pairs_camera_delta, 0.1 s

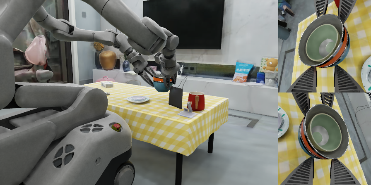R 186 -45 1286, 16 60 78, 72 -61 33, 43. L 100 -66 1385, 65 73 21, -57 65 -50, 44. Camera 338, 0 -98 -22

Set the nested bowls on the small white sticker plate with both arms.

R: position x=-62 y=+2 z=+3 rotation rx=+0.4 ry=-1.3 rz=+0.8 grip=+3 | L: position x=-49 y=+4 z=-9 rotation rx=-0.8 ry=+0.7 rz=+0.0 grip=+1
